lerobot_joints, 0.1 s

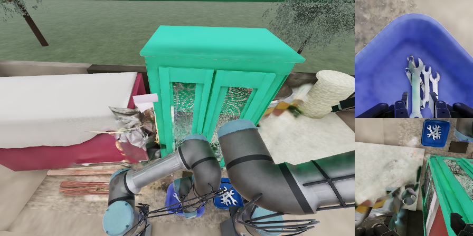R joints 1 -115 75 -52 -61 -89, 267 -529 996, 49 -1 -87, -1 100 -2, 88. L joints 15 -26 125 -182 -94 -112, 206 -33 111, -11 12 -99, -59 79 16, 37. Camera -83 63 1327, 68 0 -73, 0 -100 0
{"right_j1.pos": 0.6, "right_j2.pos": -114.8, "right_j3.pos": 75.4, "right_j4.pos": -51.7, "right_j5.pos": -60.8, "right_j6.pos": -89.4, "right_grip.pos": 100, "left_j1.pos": 15.0, "left_j2.pos": -25.6, "left_j3.pos": 125.3, "left_j4.pos": -181.6, "left_j5.pos": -94.4, "left_j6.pos": -111.8, "left_grip.pos": 42}

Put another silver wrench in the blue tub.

{"right_j1.pos": 0.6, "right_j2.pos": -114.8, "right_j3.pos": 75.4, "right_j4.pos": -51.7, "right_j5.pos": -60.8, "right_j6.pos": -89.4, "right_grip.pos": 100, "left_j1.pos": 14.9, "left_j2.pos": -23.0, "left_j3.pos": 124.1, "left_j4.pos": -183.0, "left_j5.pos": -94.4, "left_j6.pos": -112.1, "left_grip.pos": 42}
